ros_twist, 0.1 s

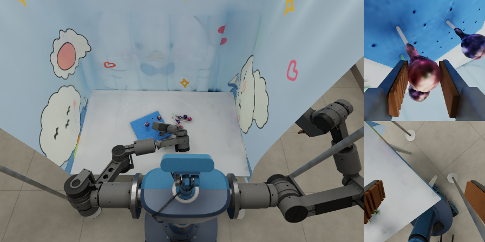R 300 -494 382, 30 1 -95, -67 -71 -22, 68. L 467 142 78, 53 46 -71, -11 87 48, 25. Camera -174 26 1229, 50 -2 -86, 0 -100 2

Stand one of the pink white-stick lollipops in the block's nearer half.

right_twist: {linear: {x: 0.000, y: 0.000, z: 0.000}, angular: {x: 0.00, y: 0.00, z: 0.00}}
right_gripper: {position: 0.068}
left_twist: {linear: {x: -0.001, y: -0.002, z: -0.011}, angular: {x: 0.00, y: 0.00, z: 0.00}}
left_gripper: {position: 0.010}
